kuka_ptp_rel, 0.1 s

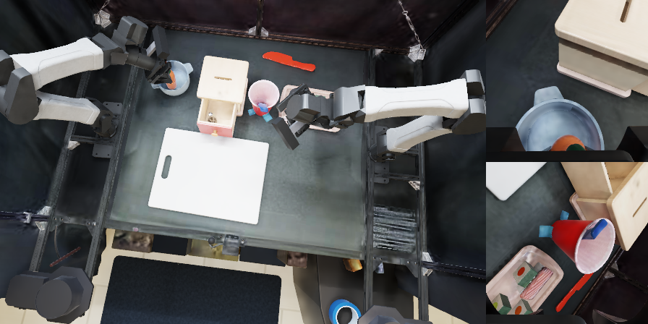R joints 2 81 63 -45 27 -53, 102 -159 163, 44 42 -80, 52 60 60, 59. L joints 56 68 35 -22 25 28, 189 271 67, 19 -64 -74, -94 -33 4, 33. Camera -294 -23 954, 23 1 -97, 9 -100 1

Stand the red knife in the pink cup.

R: PTP_REL {A1 -4.56, A2 -1.74, A3 -1.39, A4 1.17, A5 -3.85, A6 0.06}
R: GRIP(59.4)
L: PTP_REL {A1 -0.03, A2 0.11, A3 -0.55, A4 0.78, A5 -0.02, A6 -0.05}
L: GRIP(0.0)
